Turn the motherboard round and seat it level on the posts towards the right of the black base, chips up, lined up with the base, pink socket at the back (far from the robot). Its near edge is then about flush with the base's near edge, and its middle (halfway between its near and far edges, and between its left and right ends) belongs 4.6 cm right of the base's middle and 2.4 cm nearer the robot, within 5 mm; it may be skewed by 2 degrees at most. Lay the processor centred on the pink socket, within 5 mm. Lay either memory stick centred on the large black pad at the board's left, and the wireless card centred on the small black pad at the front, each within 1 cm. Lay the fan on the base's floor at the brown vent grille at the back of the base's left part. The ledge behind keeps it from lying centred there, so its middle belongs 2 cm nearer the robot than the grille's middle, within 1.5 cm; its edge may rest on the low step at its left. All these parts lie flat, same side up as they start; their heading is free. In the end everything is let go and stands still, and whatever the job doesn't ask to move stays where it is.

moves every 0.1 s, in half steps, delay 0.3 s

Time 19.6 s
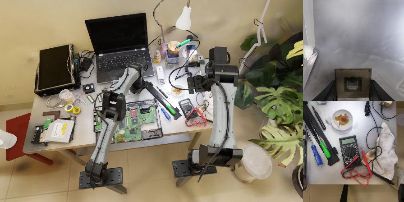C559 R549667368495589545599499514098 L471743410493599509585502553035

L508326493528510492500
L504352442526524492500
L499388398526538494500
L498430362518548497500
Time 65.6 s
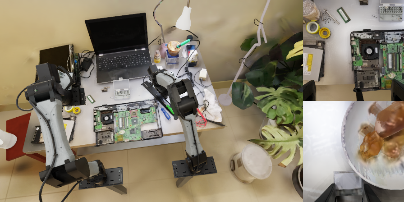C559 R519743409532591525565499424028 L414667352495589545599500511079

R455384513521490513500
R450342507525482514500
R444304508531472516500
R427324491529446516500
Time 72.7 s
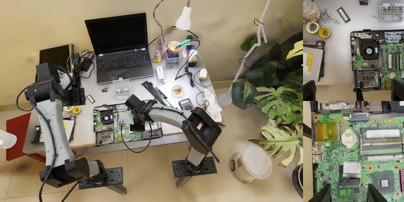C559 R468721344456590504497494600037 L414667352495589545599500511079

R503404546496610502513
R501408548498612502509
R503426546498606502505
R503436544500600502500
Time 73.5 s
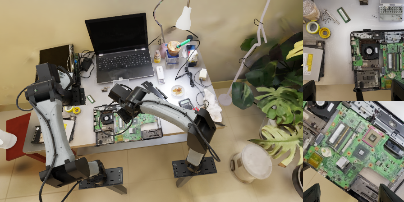C559 R468697350479594526576499565059 L414667352495589545599500511079

R501476520508530503500
R501482516508520503500
R501486514508512501500
R501488512508508501500
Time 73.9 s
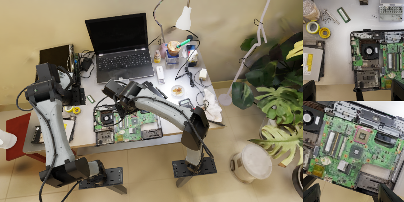C559 R469692353486594530590500543059 L414667352495589545599500511079

R501488512506506502500
R501488512506506502500
R501490510506506502500
R503494508
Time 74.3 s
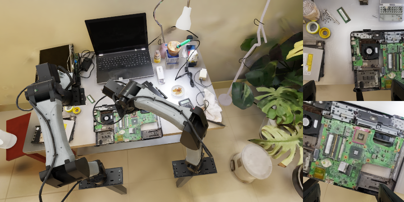C559 R469691353487594531592500539059 L414667352495589545599500511079

R502498504
hold
hold
hold
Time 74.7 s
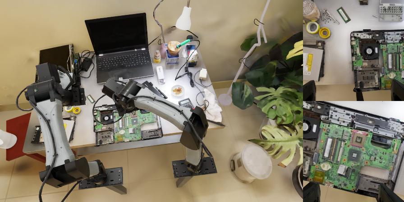C559 R469690355488593534593499536059 L414667352495589545599500511079

hold
hold
hold
hold
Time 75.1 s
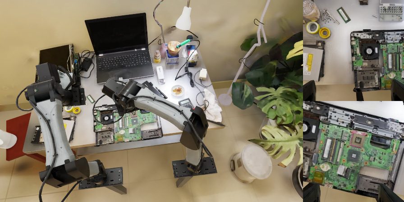C559 R469690355488593534593499536059 L414667352495589545599500511079

hold
hold
hold
hold
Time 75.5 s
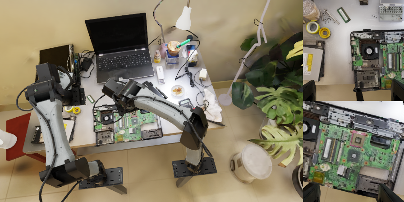C559 R469690355488593534593499536059 L414667352495589545599500511079

hold
hold
hold
hold
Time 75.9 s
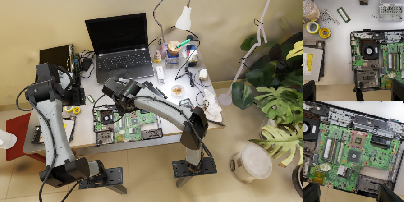C559 R469690355488593534593499536059 L414667352495589545599500511079

done
